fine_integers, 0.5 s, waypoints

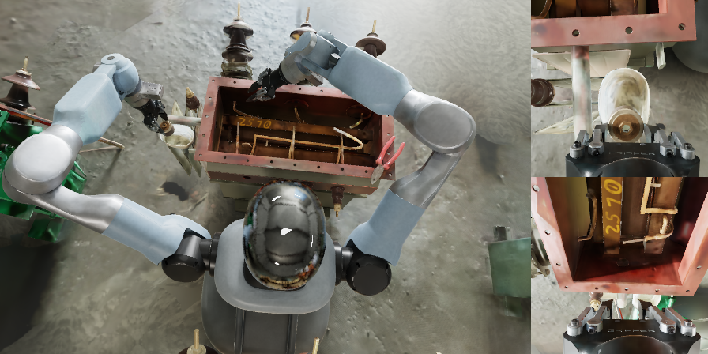R 508 112 807, 1 64 -77, -100 1 0, 32. L 436 407 683, -1 -13 -99, -100 8 0, 48. Camera -42 33 1701, 30 1 -95, 7 -100 2
50806,11159,80671,-18081,18316,6521,3201,43555,40717,68259,20595,-22348,1350,4845

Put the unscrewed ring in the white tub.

50822,11139,80667,-18094,18315,6518,3186,43563,40838,66401,20576,-22339,1331,601
